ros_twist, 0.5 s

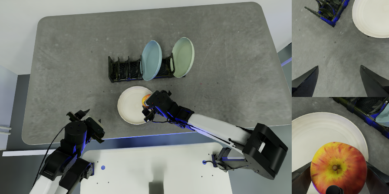R 281 3 76, 49 47 -73, 69 -72 0, 67. L 212 239 158, 72 -12 -69, -62 -57 -54, 60. Camera 65 22 853, 30 -1 -96, -6 -100 -1

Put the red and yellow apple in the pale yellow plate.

right_twist: {linear: {x: 0.002, y: 0.089, z: -0.064}, angular: {x: 0.00, y: 0.00, z: 0.11}}
right_gripper: {position: 0.050}
left_twist: {linear: {x: 0.000, y: 0.000, z: 0.000}, angular: {x: 0.00, y: 0.00, z: 0.00}}
left_gripper: {position: 0.060}
